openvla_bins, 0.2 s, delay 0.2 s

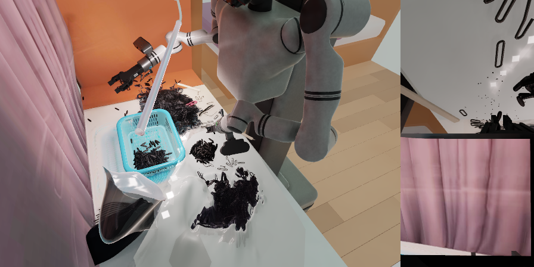R -361 -200 990, -75 63 -20, -62 -57 54, 62. L 56 -16 980, -17 8 98, -97 16 -18, 13. Camera 707, 1 -70 -72

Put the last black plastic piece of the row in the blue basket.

128 128 128 128 128 128 255 127 129 128 128 128 128 0
